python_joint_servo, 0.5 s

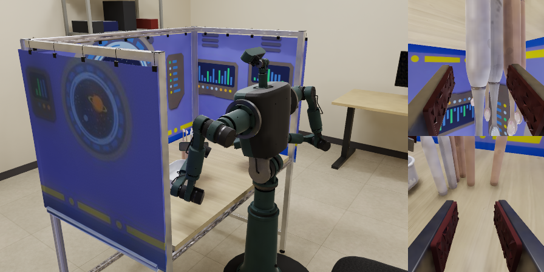R joints 87 -71 30 122 -49 -55 -125, 329 -205 122, 87 30 -39, 33 -95 1, 26. L joints -107 -90 161 -104 14 47 152, 440 -44 128, 54 -73 -42, 80 60 -1, 39. Camera -716 1440 885, 56 -76 -34, -81 -59 0
right.servo_j([1.511, -1.241, 0.526, 2.136, -0.860, -0.957, -2.184])
right.gripper.move(0.026)
left.servo_j([-1.875, -1.562, 2.815, -1.823, 0.252, 0.824, 2.650])
left.gripper.move(0.039)

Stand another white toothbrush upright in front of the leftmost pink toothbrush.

left.servo_j([-1.799, -1.519, 2.840, -2.078, 0.341, 1.029, 2.660])
left.gripper.move(0.038)
